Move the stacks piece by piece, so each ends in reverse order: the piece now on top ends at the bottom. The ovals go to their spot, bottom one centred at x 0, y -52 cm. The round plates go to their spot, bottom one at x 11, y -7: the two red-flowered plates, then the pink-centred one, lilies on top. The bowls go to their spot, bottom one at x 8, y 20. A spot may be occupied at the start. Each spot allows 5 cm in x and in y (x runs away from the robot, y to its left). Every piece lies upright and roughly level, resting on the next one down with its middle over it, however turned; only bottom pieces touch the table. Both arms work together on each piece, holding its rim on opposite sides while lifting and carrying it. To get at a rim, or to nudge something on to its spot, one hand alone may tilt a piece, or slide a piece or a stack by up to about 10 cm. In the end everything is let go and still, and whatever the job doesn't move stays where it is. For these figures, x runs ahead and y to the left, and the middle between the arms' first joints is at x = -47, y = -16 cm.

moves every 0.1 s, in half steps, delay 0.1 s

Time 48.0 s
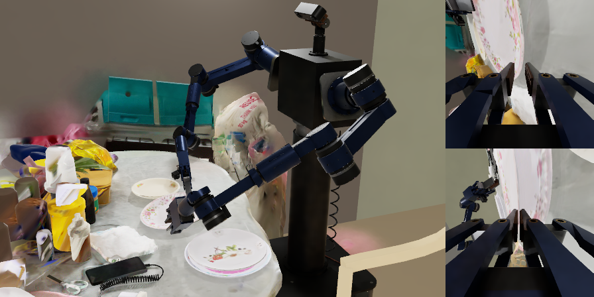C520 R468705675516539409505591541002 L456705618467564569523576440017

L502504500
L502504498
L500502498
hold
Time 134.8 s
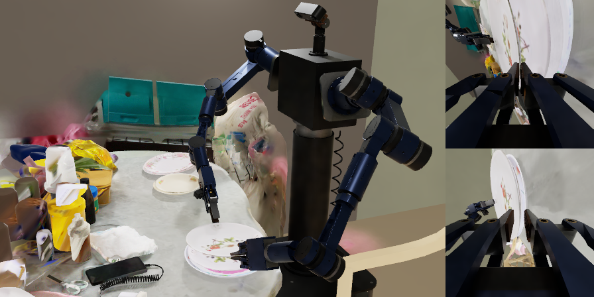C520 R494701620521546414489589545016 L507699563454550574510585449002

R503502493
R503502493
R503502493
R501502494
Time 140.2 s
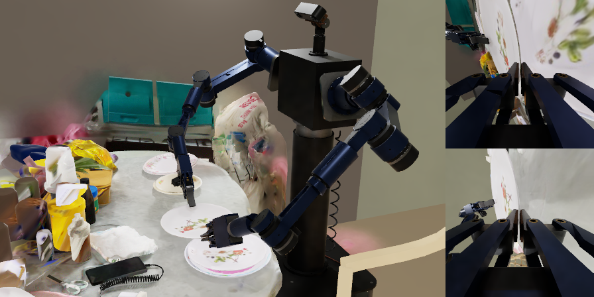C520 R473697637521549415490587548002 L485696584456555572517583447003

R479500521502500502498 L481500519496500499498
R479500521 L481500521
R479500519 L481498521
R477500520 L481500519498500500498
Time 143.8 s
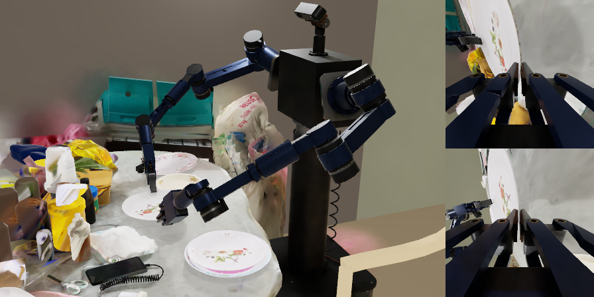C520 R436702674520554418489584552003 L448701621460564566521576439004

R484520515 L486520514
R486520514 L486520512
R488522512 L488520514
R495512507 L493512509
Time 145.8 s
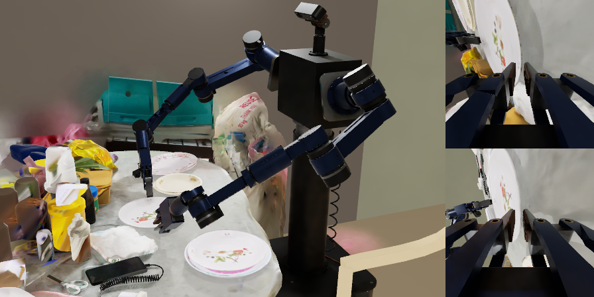C520 R432709681520554418489584552012 L445708623460564565521576438013

R493484521 L509482482
R496490511 L504492489
R498498502
hold
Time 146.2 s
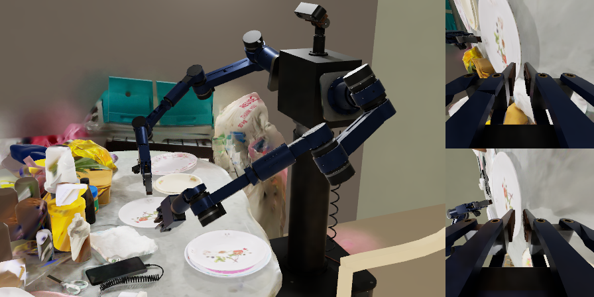C520 R431706684520554418489584552012 L446705620460564565521576438013

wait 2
R507492493 L504488497500500500506
R514486486 L507478493500500500506
R514486486 L504476489500500500505
R514490486 L508482487
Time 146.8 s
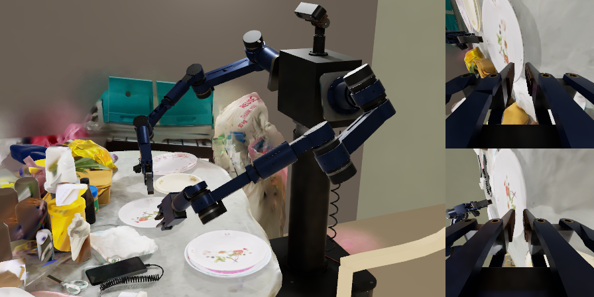C520 R433704682520554418489584553012 L447702619460564565521576438017

R518492483 L514484486502500502500
R517492481 L517486481
R517494481 L517490479
R519496481498500498500 L517494479
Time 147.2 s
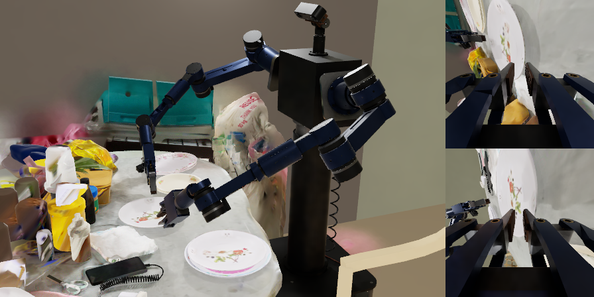C520 R436703679520554418489584553012 L450699617459563566521577439017

R519496481 L519494479
R519496481 L519496479
R519498481 L519498479502500502500
R519498481 L519498479
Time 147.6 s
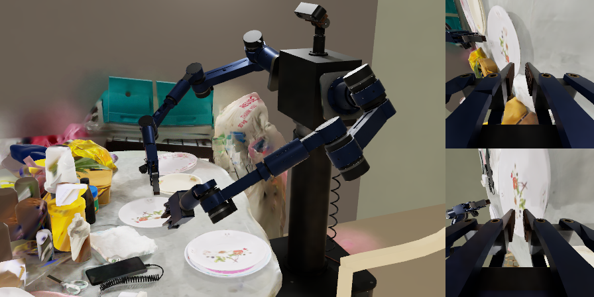C520 R440702675520553417489585552012 L454698612459563566520577440017

R519498479 L521500477
R519498479 L519500477502500502500
R519500481498498500500 L519500479
R521500481 L519500479
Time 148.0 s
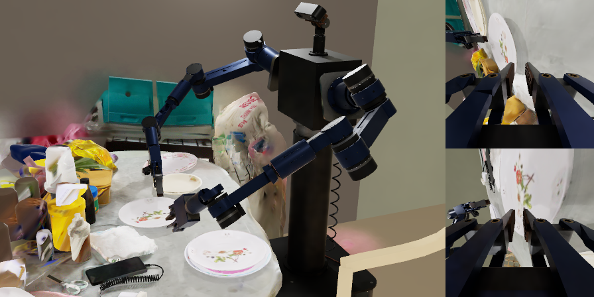C520 R444702671520553417489585552012 L458698608459562567519578440017

R521500479 L519500479
R517500481 L519500479
R519498481498500500505 L519500479502500502500
R519498479498500500505 L521500479
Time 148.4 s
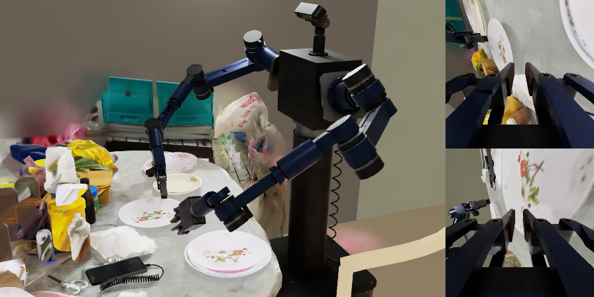C520 R447702667520552417489585551013 L462697604459561567519578441017

R521500481 L521502479
R521500481 L519502479
R519500481 L519500477502498502500
R519500479 L519500479
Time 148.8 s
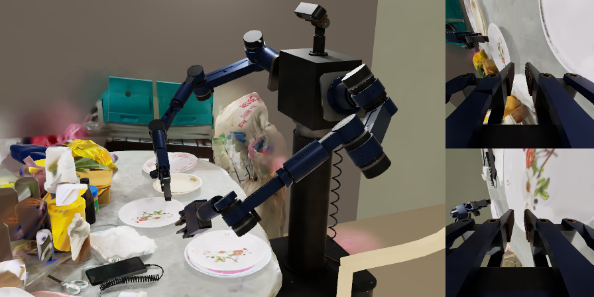C520 R451702663520552417489586550016 L466697600458560568518579442017

R519498479 L519502479
R521498481 L519500479
R519500481498500498500 L519500479502500502500
R519500481 L521502479
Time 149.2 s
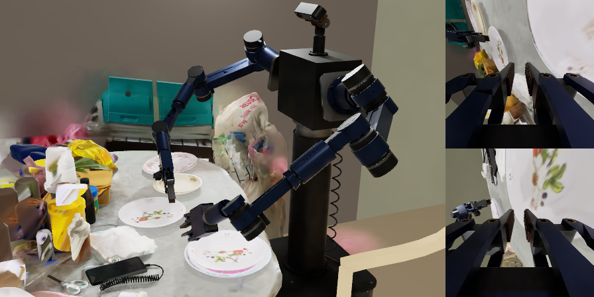C520 R455702659520551417489586550016 L470697596457559569518580443017

R521500479 L521502479
R521498479 L519500479
R521500481 L519500479
R519500481 L519502477
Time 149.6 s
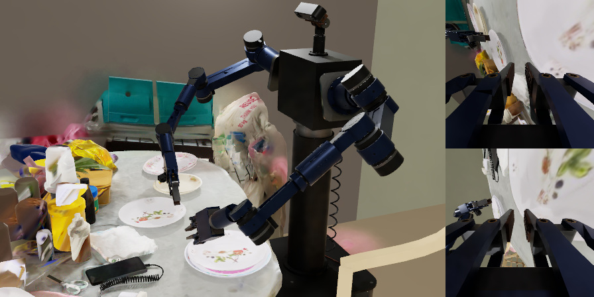C520 R460702654521551416490586550016 L475698591457558569518580443017

R519498481 L519502479502500502500
R519498481 L519500479
R519498481498500500500 L521500479
R519498481 L519500479
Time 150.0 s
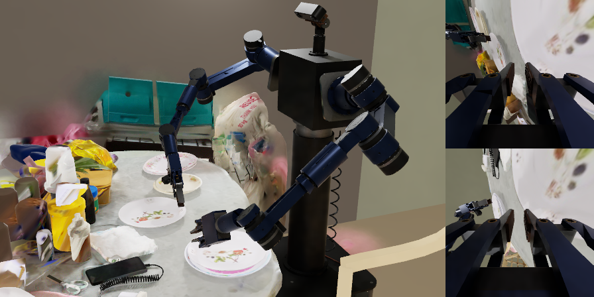C520 R464702651521550416490586549016 L479698587457557570517581444017

R519498481 L519500477502500500500
R521498479 L519500479
R519498479 L519502479
R519498481498498500500 L519500479500500502500
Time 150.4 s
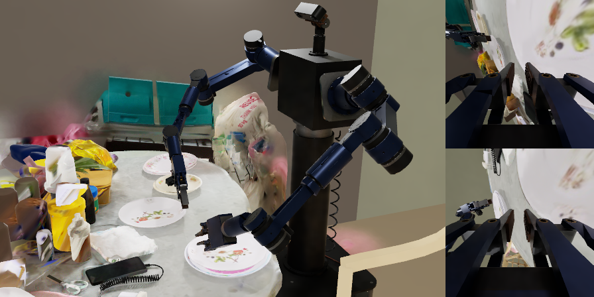C520 R468701646521550416490587549016 L483698582457557570517582445017

R521498481 L519500479
R519498481 L521500479502500500500
R519498481 L521498479
R521496479 L519500479
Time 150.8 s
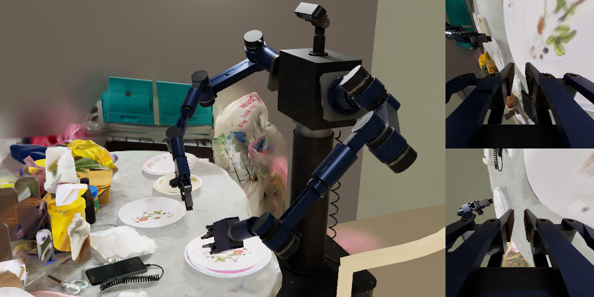C520 R472701642521549416489587548016 L487697578457555571516582446017

R521496479 L517500479500498502500
R519498481 L519500479
R519498481 L521498479
R519496481498500500500 L519498479502500502500
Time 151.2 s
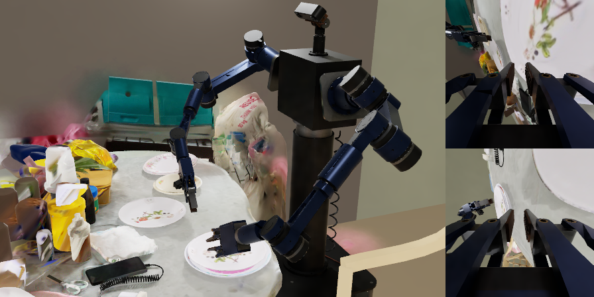C520 R475701638521549416489587548016 L491697574456555571516583446017

R519496479 L519498479
R519498481 L519500479
R521498481 L519500479
R519496481 L521500479502500500500
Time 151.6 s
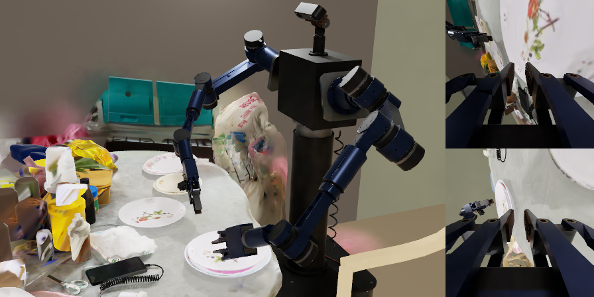C520 R479700634521549415489587548016 L495696570455554572515583447017

R521496479498500498500 L521498479
R519496479 L519500479502500502500
R521498481 L519500479
R519498481 L519500477
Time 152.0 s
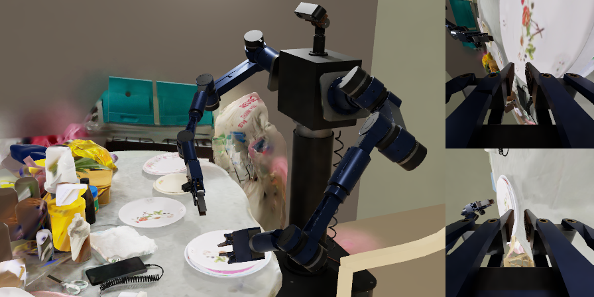C520 R483700630521548415490588547016 L499696565455552572514584448017

R519498481 L519498479
R519496481 L519498479502500502500
R519496479498500500500 L519498479
R521498479 L519500481
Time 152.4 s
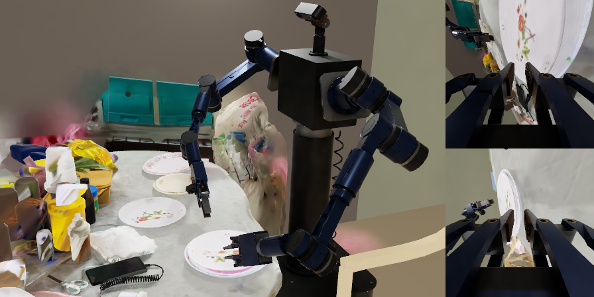C520 R487699626521548415490588547016 L503695561455551573514585449017

R521498481 L519500481
R518498483 L517500481502500502500
R514498486 L514500484
R514496488 L512502488
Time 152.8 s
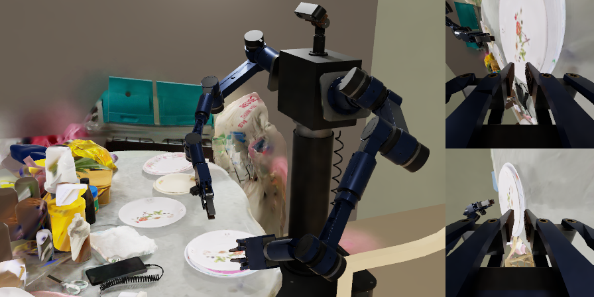C520 R491699622521547414490588546016 L507695557454550574513585450017

R512498488 L512500488
R510498488 L512500488
R510498488498498500500 L510500488
R508500489 L509500491
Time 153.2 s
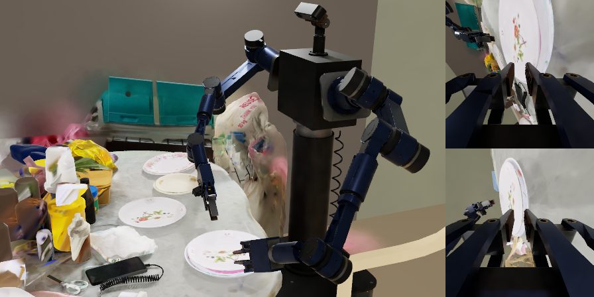C520 R493698620521547414490588546016 L510695554454550574513586450017

R509500491 L507500491
R509500493 L507498493
R507500493 L507500493
R505500493 L503502495
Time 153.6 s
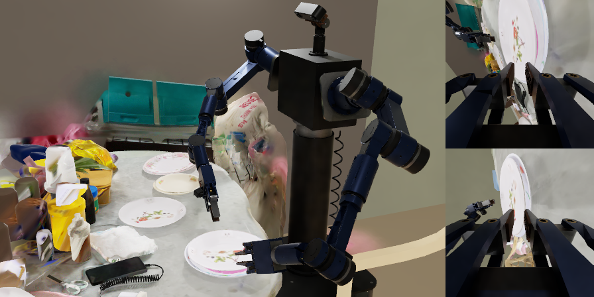C520 R494699618521546414489589545016 L511695553454550574513586450017

R503500493 L500506500
R503500493 L500506502
R503500493 L500504502
R503500493 L500504500
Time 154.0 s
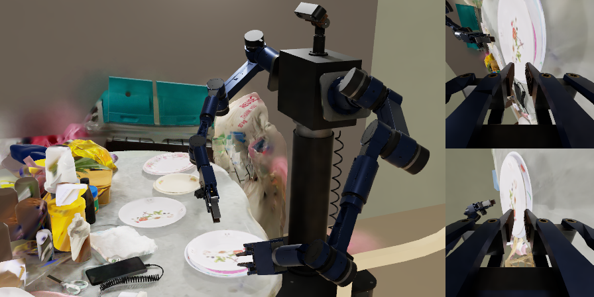C520 R495699617521547414489588545016 L511695553454550574513586450017

R501500494 L500504500
R501500496 L500504502
R501500496 L500504500
R503500495 L500504500
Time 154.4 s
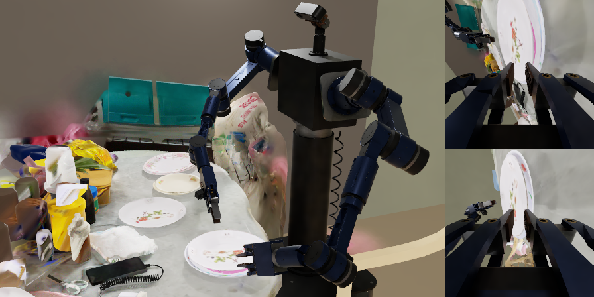C520 R495699616521547414490588545016 L511696553454550574513586450017

R503500495
R501500496 L500504500
R501500496 L500504502
R501500494 L500504502
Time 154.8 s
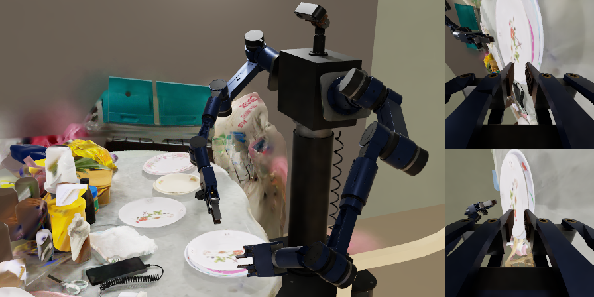C520 R495699615521547414490588545016 L511697553454550574513586450017

R503500493
R503500495 L502504500
hold
hold
